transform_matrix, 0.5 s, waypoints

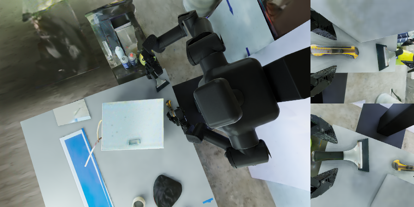R 179 -342 43, -9 33 -94, 96 28 1, 68. L 145 -48 27, 8 -61 -79, -99 -13 0, 69. Camera 298 -33 1345, -3 -8 -100, -94 35 0
right matrix: -0.267 0.960 -0.090 0.179 0.903 0.281 0.326 -0.342 0.338 0.006 -0.941 0.043; gripper: 0.068
left matrix: 0.102 -0.992 0.077 0.145 -0.781 -0.128 -0.611 -0.048 0.616 0.003 -0.788 0.027; gripper: 0.069

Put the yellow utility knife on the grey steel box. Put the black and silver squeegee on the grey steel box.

right matrix: -0.266 0.960 -0.090 0.177 0.902 0.280 0.328 -0.335 0.340 0.006 -0.940 0.027
left matrix: 0.102 -0.992 0.079 0.147 -0.779 -0.129 -0.613 -0.058 0.618 0.001 -0.786 0.015
